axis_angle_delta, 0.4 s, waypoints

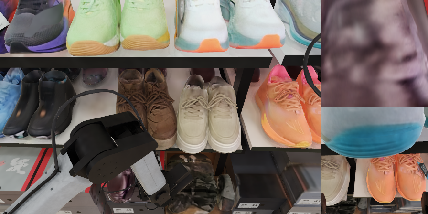R 274 -352 301, 83 1 -56, 0 -100 -1, 98. L 328 41 -189, 64 21 -74, 31 -95 -1, 64. Camera -75 -16 546, 73 4 -68, 3 -100 -2

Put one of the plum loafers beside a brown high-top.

right position: 0.0 0.0 0.0
left position: -2.3 -0.4 2.2; rotation: 0.21 -0.87 0.44 2.5; gripper: 2.3
